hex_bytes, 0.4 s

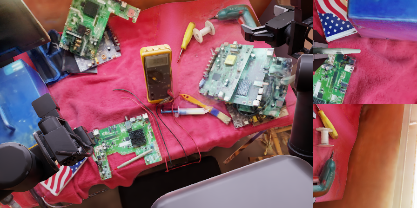R 277 598 410, -44 55 71, 85 0 52, 107. L -199 695 57, -1 100 1, 82 0 57, 10. Camera 776, 0 97 26, 100 0 0

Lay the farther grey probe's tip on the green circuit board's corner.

8008008008008008000006DF6E18328087EF45EFFF
